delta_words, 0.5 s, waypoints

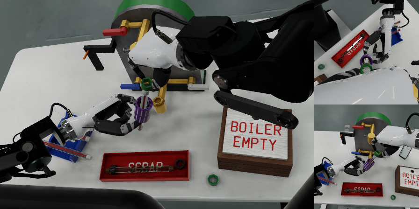R -122 458 369, -49 86 -12, -62 -25 75, 24, tips -42 126 187, -45 171 205, -49 122 152, -69 128 142, -89 134 133. L -169 588 374, 98 12 -15, 15 -1 99, 13, tips 37 103 197, 40 153 209, 44 111 154, 66 116 149, 87 119 142. Camera 714, -18 81 56, 98 22 0

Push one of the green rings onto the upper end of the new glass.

R left 3 down 9 tipnear 1 ccw 1 close 17t500500500i500500500m500500500 L tipaway 0 close 13t500500500
